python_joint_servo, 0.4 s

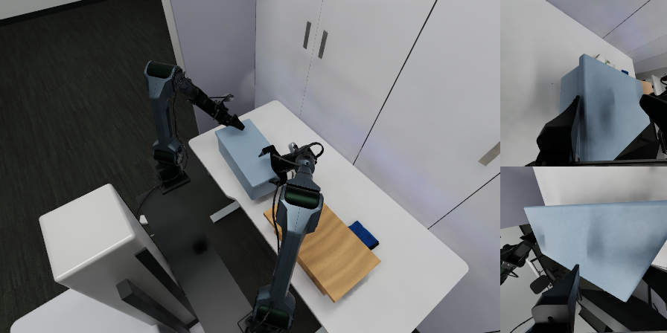R joints 38 126 -93 45 52 15, 297 101 54, -17 60 -78, -9 -80 -60, 100. L joints 39 101 -42 -69 55 84, 320 356 57, 53 -53 -67, -5 -80 60, 100. Camera -107 -365 881, 34 49 -80, 82 -57 0
right.servo_j([0.672, 2.202, -1.622, 0.786, 0.901, 0.257])
right.gripper.move(0.100)
left.servo_j([0.679, 1.763, -0.737, -1.198, 0.953, 1.472])
left.gripper.move(0.100)

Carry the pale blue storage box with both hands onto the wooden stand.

right.servo_j([0.692, 2.109, -1.666, 0.772, 0.927, 0.331])
left.servo_j([0.643, 1.647, -0.774, -1.127, 1.113, 1.340])
